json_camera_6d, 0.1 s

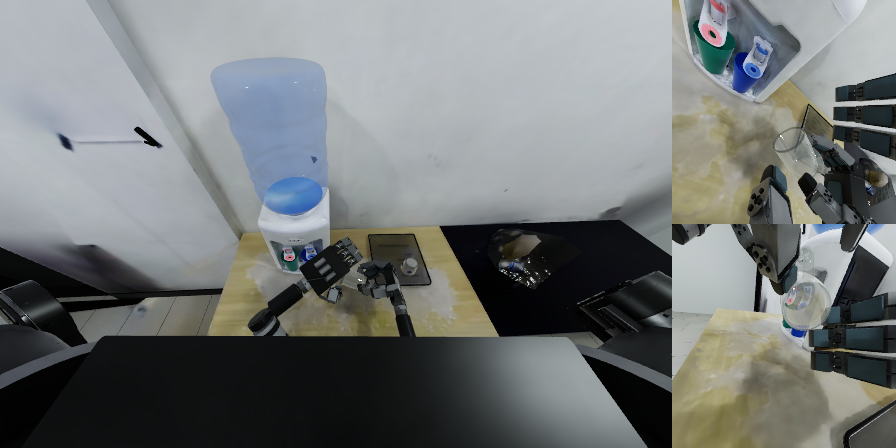R 96 229 743, -93 26 26, -20 22 -95, 43, tips -107 -61 134, -122 -127 133, -84 -129 132, -61 -148 126. L 20 191 691, 1 42 91, 24 -88 40, 102, tips -109 48 142, -150 162 136, -125 183 133, -98 201 125. Base. Camera 891, 1 -66 -75
{"right": {"position": [0.096, 0.229, 0.743], "rotation": [0.310, 0.938, 0.155, -0.199, 0.223, -0.954], "gripper": 0.043, "thumb": [-0.107, -0.061, 0.134], "index": [-0.122, -0.127, 0.133], "middle": [-0.084, -0.129, 0.132], "ring": [-0.061, -0.148, 0.126]}, "left": {"position": [0.020, 0.191, 0.691], "rotation": [-0.970, -0.219, 0.107, 0.244, -0.882, 0.403], "gripper": 0.102, "thumb": [-0.109, 0.048, 0.142], "index": [-0.150, 0.162, 0.136], "middle": [-0.125, 0.183, 0.133], "ring": [-0.098, 0.201, 0.125]}, "base": [0.000, 0.000, 0.000]}

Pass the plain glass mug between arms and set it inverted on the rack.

{"right": {"position": [0.140, 0.233, 0.792], "rotation": [0.371, 0.919, 0.134, -0.251, 0.238, -0.938], "gripper": 0.042, "thumb": [-0.108, -0.062, 0.133], "index": [-0.112, -0.116, 0.133], "middle": [-0.085, -0.131, 0.133], "ring": [-0.061, -0.149, 0.126]}, "left": {"position": [0.020, 0.191, 0.691], "rotation": [-0.970, -0.219, 0.106, 0.244, -0.882, 0.403], "gripper": 0.101, "thumb": [-0.109, 0.048, 0.142], "index": [-0.150, 0.162, 0.136], "middle": [-0.125, 0.183, 0.134], "ring": [-0.098, 0.201, 0.125]}, "base": [0.000, 0.000, 0.001]}
